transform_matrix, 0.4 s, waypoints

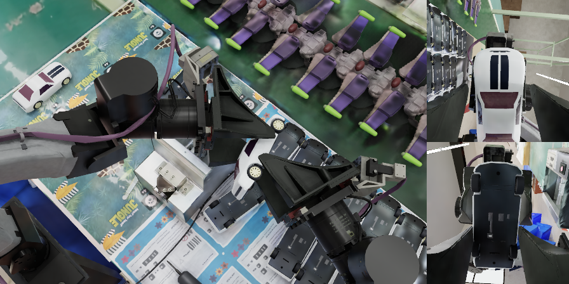R 337 68 243, 30 95 6, -5 8 -100, 52. L 359 100 244, 71 -69 -13, 11 -7 99, 73. Camera 150 -3 758, 29 27 -92, 68 -74 0
right matrix: 0.952 -0.051 0.302 0.337 -0.297 0.083 0.951 0.068 -0.074 -0.995 0.063 0.243; gripper: 0.052
left matrix: 0.693 0.106 0.714 0.359 0.721 -0.071 -0.689 0.100 -0.023 0.992 -0.125 0.244; gripper: 0.073

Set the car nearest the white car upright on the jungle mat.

right matrix: 0.950 -0.053 0.307 0.337 -0.302 0.085 0.949 0.068 -0.077 -0.995 0.065 0.244; gripper: 0.037
left matrix: 0.692 0.109 0.714 0.359 0.721 -0.068 -0.689 0.100 -0.027 0.992 -0.126 0.244; gripper: 0.036
